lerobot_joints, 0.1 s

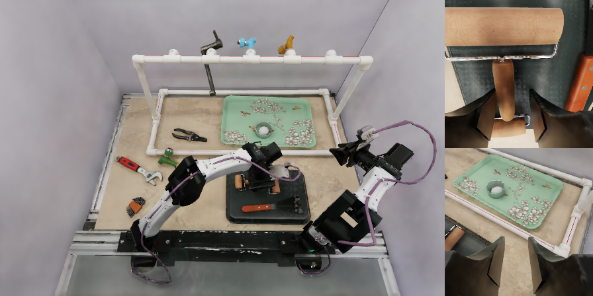R joints -48 76 55 -30 -72 -50, 304 -414 215, 84 48 -25, 50 -87 0, 34. L joints -61 135 116 -56 10 26, 230 -126 42, -3 -29 -96, -100 -4 5, 45. Camera -164 -8 998, 51 2 -86, 1 -100 -2
{"right_j1.pos": -47.6, "right_j2.pos": 75.6, "right_j3.pos": 54.6, "right_j4.pos": -30.3, "right_j5.pos": -71.6, "right_j6.pos": -50.3, "right_grip.pos": 38, "left_j1.pos": -60.8, "left_j2.pos": 135.1, "left_j3.pos": 115.9, "left_j4.pos": -56.3, "left_j5.pos": 9.5, "left_j6.pos": 25.8, "left_grip.pos": 50}

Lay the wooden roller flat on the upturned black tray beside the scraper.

{"right_j1.pos": -47.6, "right_j2.pos": 75.6, "right_j3.pos": 54.6, "right_j4.pos": -30.3, "right_j5.pos": -71.6, "right_j6.pos": -50.3, "right_grip.pos": 37, "left_j1.pos": -60.7, "left_j2.pos": 134.0, "left_j3.pos": 123.1, "left_j4.pos": -62.3, "left_j5.pos": 8.5, "left_j6.pos": 26.1, "left_grip.pos": 51}
